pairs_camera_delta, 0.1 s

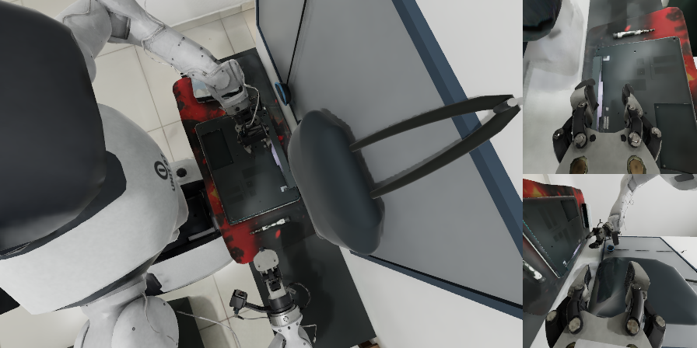R 4 200 718, -35 -93 15, 0 -16 -99, 61. L 1 -70 877, 43 80 41, -90 40 15, 45. Camera 967, 0 -16 -99

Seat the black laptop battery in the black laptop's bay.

R: position x=+0 y=+0 z=+0 rotation rx=-0.1 ry=+0.0 rz=+0.0 grip=+1 | L: position x=+1 y=-1 z=-2 rotation rx=-0.1 ry=+0.3 rz=-0.3 grip=+1
